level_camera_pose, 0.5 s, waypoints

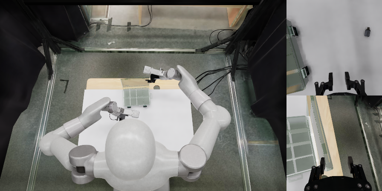R 20 1218 567, -62 73 30, 16 -26 95, 50. L -136 1298 295, 31 95 -4, -15 1 -99, 27. Camera 1374, -1 94 33, 100 1 0
R505805392438573530516474595050 L466824324531595496485501401027

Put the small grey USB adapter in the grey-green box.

R503809396440573533532484593050 L481828303520598493468500405026
